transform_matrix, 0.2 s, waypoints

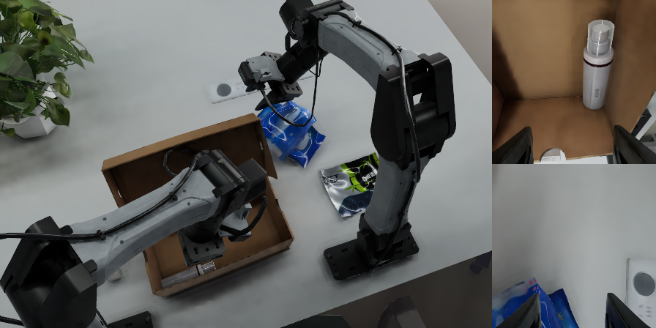R 371 -151 152, 5 66 -75, 98 13 17, 45. L 108 73 114, -7 35 -94, -100 -4 5, 56. Camera -75 21 827, 40 -13 -91, -32 -95 0
right matrix: -0.207 0.977 0.048 0.371 0.745 0.126 0.655 -0.151 0.634 0.171 -0.754 0.152; gripper: 0.045
left matrix: 0.022 -0.998 -0.066 0.108 -0.938 -0.043 0.345 0.073 -0.347 0.054 -0.936 0.114; gripper: 0.056

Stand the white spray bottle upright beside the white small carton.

right matrix: -0.107 0.994 -0.033 0.355 0.580 0.090 0.810 -0.127 0.808 0.068 -0.586 0.156; gripper: 0.034
left matrix: 0.024 -0.997 -0.067 0.108 -0.937 -0.046 0.346 0.073 -0.348 0.054 -0.936 0.114
